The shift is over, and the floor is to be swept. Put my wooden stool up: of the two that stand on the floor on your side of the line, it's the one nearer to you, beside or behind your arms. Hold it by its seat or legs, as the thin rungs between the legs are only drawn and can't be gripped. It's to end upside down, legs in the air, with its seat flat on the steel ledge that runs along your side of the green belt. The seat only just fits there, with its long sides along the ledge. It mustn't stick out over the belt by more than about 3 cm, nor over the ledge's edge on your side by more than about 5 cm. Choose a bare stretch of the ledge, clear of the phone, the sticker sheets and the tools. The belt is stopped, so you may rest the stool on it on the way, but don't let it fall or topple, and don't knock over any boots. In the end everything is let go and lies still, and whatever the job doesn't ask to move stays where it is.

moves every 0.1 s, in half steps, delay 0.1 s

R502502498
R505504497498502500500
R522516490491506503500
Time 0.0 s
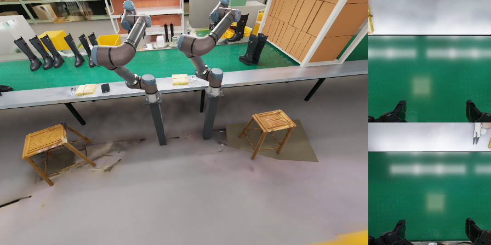C548 R571621655496587550401502487087 L389624629492588547401498486088

R536528482487510506500
R567552465476518510500
R592570451467524515500
R619590433460532522500
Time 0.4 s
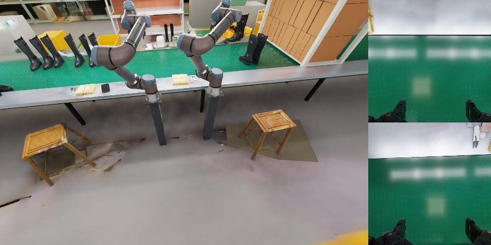C548 R578627651496591542400498494087 L389624629492588547401498486088

R636604418455536527500
R648612406452540534500
R654618396451542538500
R653620386454542543500
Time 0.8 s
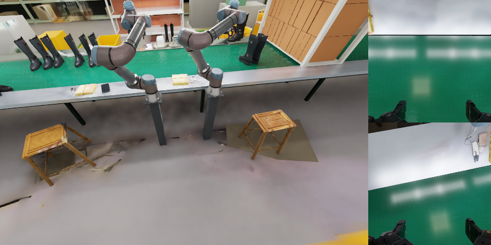C548 R596640641489596525402486512087 L389624629492588547401498486088

R654620380457542547500
R652618372463540550500
R651618368467540553500
R648616361472540554500
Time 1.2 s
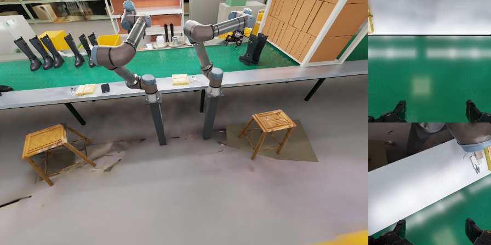C548 R615655626473595512410470532087 L389624629492588547401498486088

R646616357479540553500
R645616352487540553500
R644616348493540552500
R641616341500540549500
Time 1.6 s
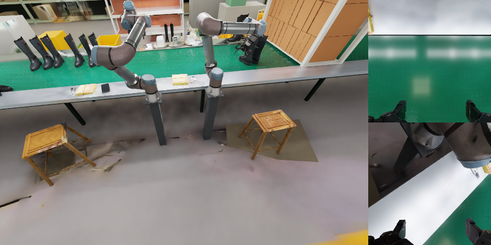C548 R630667611456589510423457547087 L389624629492588547401498486088

R639618337504540545500
R636618335511540540500
R634620332516540537500
R633622328519540532500
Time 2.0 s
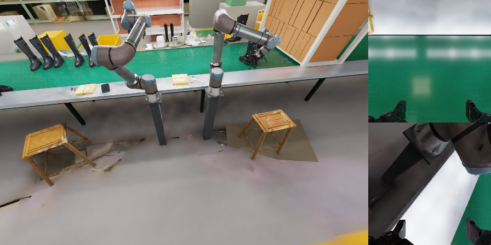C548 R647681592442579521442443558087 L389624629492588547401498486088

R629624325522542526500
R628626323525542520500
R626626323528544515500
R622628322529544509500
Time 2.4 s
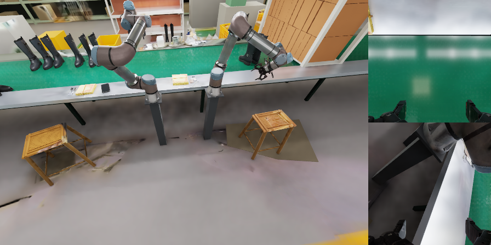C548 R663696571439570538459431560087 L389624629492588547401498486088

R620630322530546505500
R616632321531546499500
R614634319529548495500
R612636318530548491500
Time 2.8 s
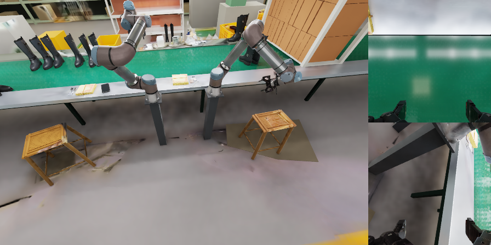C548 R679713547449562560473423557087 L389624629492588547401498486088

R610638318529550487500
R606640319527552484500
R604640319525552482500
R600644320526554480500
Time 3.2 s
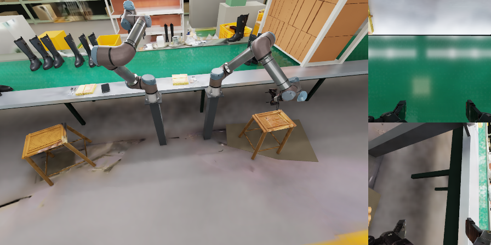C548 R693730525467556576480417553087 L389624629492588547401498486088

R597646322524554478500
R593648323524556478500
R591652327524558476500
R586656332524562478500
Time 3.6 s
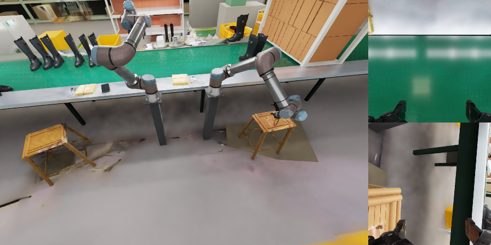C548 R703745507488551585484414549087 L389624629492588547401498486088

R578660339526564480500
R570666352529568485500
R562670363534570490500
R548666386537570498500
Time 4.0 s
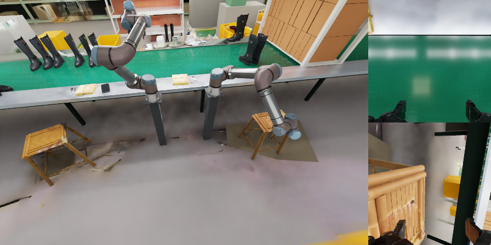C548 R714767486519539590491409541087 L389624629492588547401498486088

R535662404542570505500
R522644431541562509500
R513628449540556513500
R506602465534544512500
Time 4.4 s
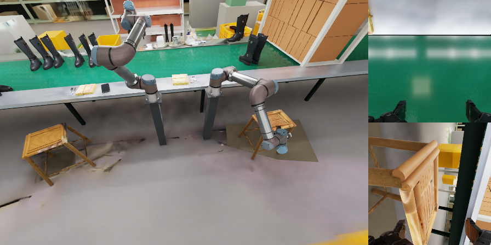C548 R717783477540526588501404528087 L389624629492588547401498486088

R502580476529534511500
R500554486521522510500
R499536492513514506500
R501520494508508503500
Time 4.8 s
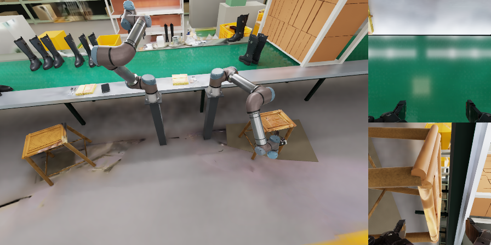C548 R717792475551518584509402516087 L389624629492588547401498486088

R501512496504504503500
R500506498
hold
hold
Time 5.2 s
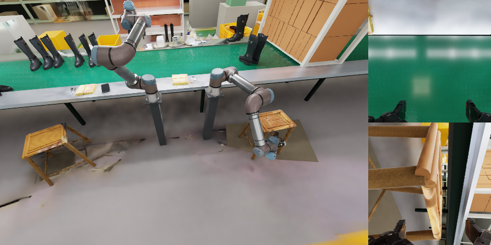C548 R717793474551518584510402515087 L389624629492588547401498486088

hold
hold
hold
R504500503500500498485
R505502505502500498485
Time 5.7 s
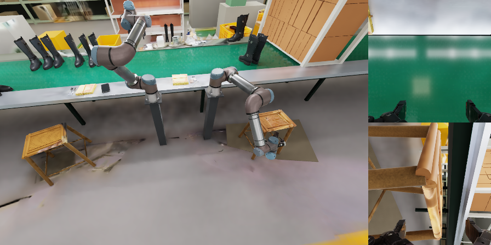C548 R717794474552518584510402515087 L389624629492588547401498486088

R515506517505498495485
R524510528509496493490
R535514543514494492500
R542518552516494491500
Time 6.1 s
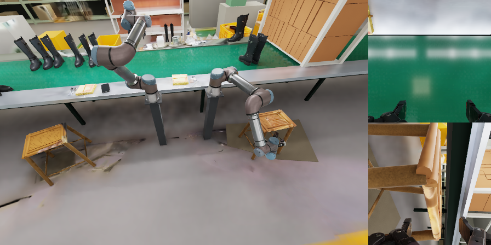C548 R720795477551514585507401512073 L389624629492588547401498486088

R548520561516494491500
R554520566516494491500
R559518573516494491500
R564516578514494492500
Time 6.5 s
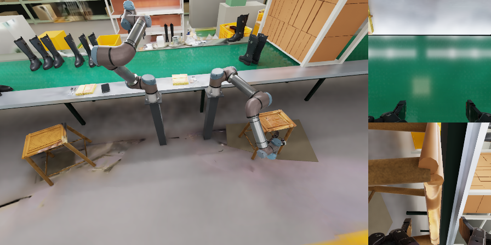C548 R725797483550507587504400506073 L389624629492588547401498486088

R569514585511494494500
R572510589509494493500
R572508587507496495500
R570504587
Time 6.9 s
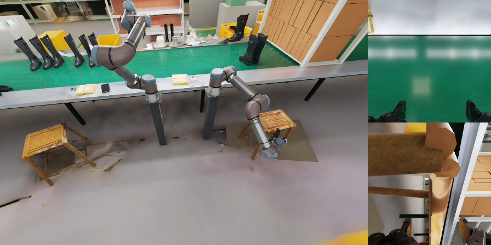C548 R735799495547501588500400501073 L389624629492588547401498486088

R560502573
R550500563
R535500545
R523500530
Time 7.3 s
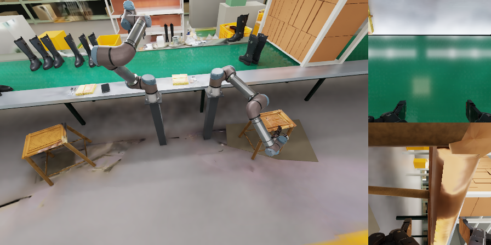C548 R741799502547500588500400500073 L389624629492588547401498486088

R515500519
R508500512
R505500507
R501498504
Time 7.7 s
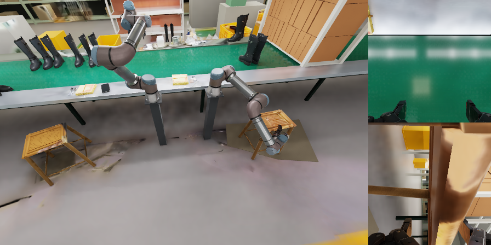C548 R742799504547500588500400500073 L389624629492588547401498486088

hold
hold
hold
hold
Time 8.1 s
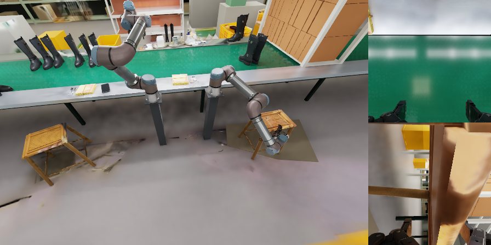C548 R742799504547500588500400500073 L389624629492588547401498486088

hold
hold
hold
hold
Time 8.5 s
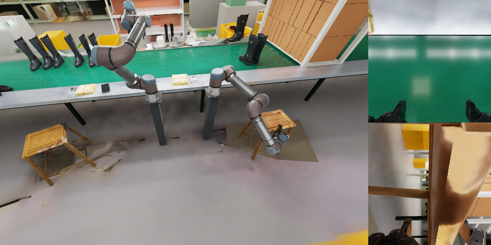C548 R742799504547500588500400500073 L389624629492588547401498486088

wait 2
R500502500500500502460
R500502500500500502460
R500502500500500502460
hold
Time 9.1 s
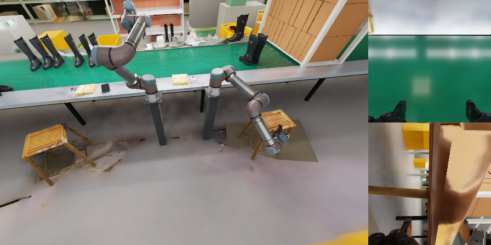C548 R742799504547500588500400500061 L389624629492588547401498486088

R500500500500500500460
R500500500500500500460
R498502502502500500465
R500500500
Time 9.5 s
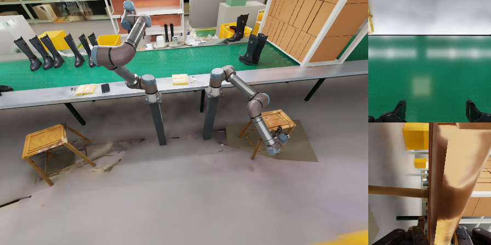C548 R743798504547501588500400500034 L389624629492588547401498486088

hold
R500500500500500500514
R500502500
R500504500
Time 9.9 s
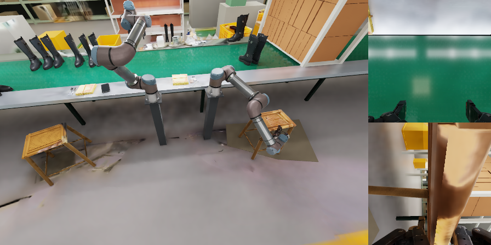C548 R743798504547500588501400500034 L389624629492588547401498486088

R500504500
R500504500
R500504500500500500486
R500504500500500500487
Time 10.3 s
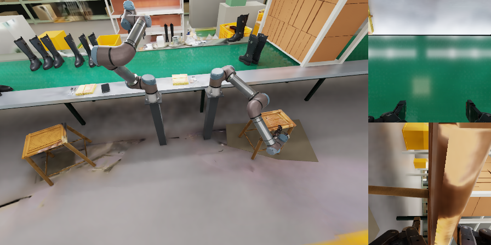C548 R743798504547501588501400500048 L389624629492588547401498486088

R498504502500500500487
hold
hold
hold
